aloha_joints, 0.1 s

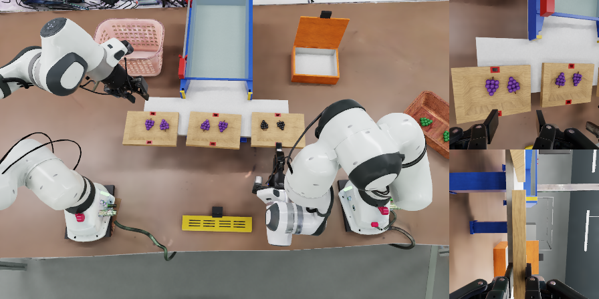R joints 87 31 21 -143 -72 78 86, 158 -198 139, 100 -7 0, 0 0 100, 17. L joints -45 -47 8 -157 -11 122 -28, 264 278 336, -2 -34 -94, -5 -94 34, 51. Camera -304 -4 1267, 38 1 -93, -2 -100 -1
[-0.783, -0.821, 0.148, -2.738, -0.199, 2.126, -0.494, 0.58, 1.517, 0.533, 0.360, -2.495, -1.252, 1.359, 1.496, 0.19]

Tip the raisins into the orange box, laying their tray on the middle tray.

[-0.783, -0.821, 0.148, -2.738, -0.199, 2.126, -0.494, 0.58, 1.507, 0.443, 0.386, -2.532, -1.233, 1.352, 1.442, 0.00]
